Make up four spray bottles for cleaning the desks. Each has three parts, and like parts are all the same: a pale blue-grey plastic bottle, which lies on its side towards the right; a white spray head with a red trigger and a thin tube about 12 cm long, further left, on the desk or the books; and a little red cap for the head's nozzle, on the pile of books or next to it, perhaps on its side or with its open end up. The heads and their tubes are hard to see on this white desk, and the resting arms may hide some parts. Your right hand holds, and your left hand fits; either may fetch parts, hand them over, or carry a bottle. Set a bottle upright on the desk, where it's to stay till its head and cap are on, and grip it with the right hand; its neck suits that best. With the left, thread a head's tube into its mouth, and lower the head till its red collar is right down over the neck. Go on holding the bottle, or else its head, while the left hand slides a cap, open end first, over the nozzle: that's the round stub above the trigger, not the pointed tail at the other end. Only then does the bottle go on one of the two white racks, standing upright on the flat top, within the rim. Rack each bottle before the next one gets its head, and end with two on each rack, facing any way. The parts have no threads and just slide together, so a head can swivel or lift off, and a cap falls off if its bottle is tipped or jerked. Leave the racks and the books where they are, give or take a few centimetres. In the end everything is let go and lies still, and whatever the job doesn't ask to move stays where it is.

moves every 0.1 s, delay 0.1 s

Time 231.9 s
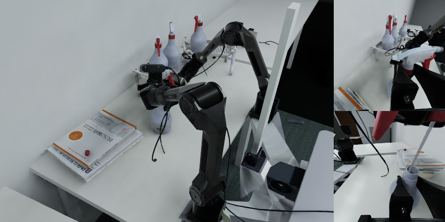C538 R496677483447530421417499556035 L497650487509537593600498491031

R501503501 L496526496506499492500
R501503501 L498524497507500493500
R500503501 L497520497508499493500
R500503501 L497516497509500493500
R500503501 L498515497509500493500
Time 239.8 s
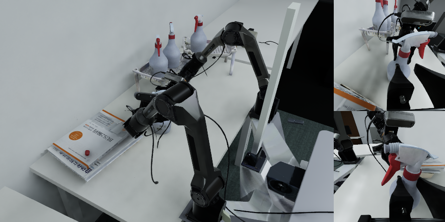C538 R496677483447529421417499556035 L493674475525539589596499474038

R500503500 L472492491499489517500
R500503500 L461495493497486524500
R500503500 L453496493496483529500
R500503500 L443496489493479531500
R500503500 L438495485490476531500
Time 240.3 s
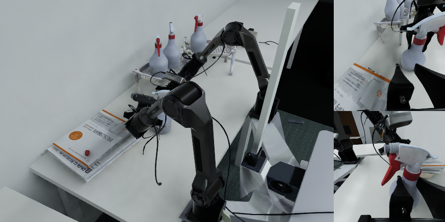C538 R496677483447529421417499556035 L480677471498551586596524488038

R500503500 L435494478486473527500
R500503500 L435493473484470523500
R500503500 L438491466483468514500
R500503500 L439487462483466507500
R500503500 L449484463487468500500
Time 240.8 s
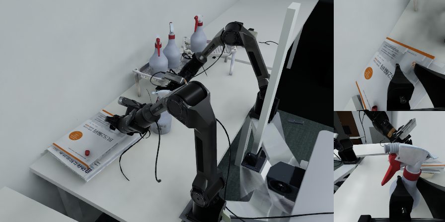C538 R496677483447529421417499556035 L453682457451565558584553512038

R501503500 L467485474493478496500
R500503500 L472489472493480489500
R500503500 L474491466492485480500
R500503500 L474491459491488474500
R501503500 L481489460495497471500
